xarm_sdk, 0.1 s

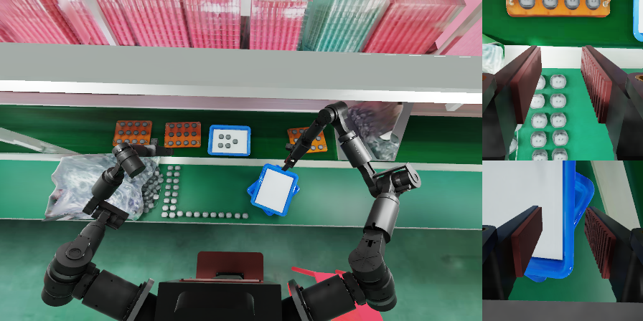R 509 -264 113, -16 25 -95, 91 -34 -24, 37. L 541 284 153, 38 -16 -91, -1 -99 17, 34. Camera 47 -41 1286, 38 -1 -93, 2 -100 2
right.set_servo_cartesian([508.9, -264.1, 113.3, -165.6, -9.8, 67.1])
right.set_gripper_position(371)
left.set_servo_cartesian([540.8, 284.5, 153.4, 169.4, -22.0, 3.7])
left.set_gripper_position(335)

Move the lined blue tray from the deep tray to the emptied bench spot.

right.set_servo_cartesian([508.9, -264.3, 113.2, -165.6, -9.8, 67.0])
right.set_gripper_position(394)
left.set_servo_cartesian([540.6, 284.4, 153.2, 169.4, -22.0, 3.7])
left.set_gripper_position(342)
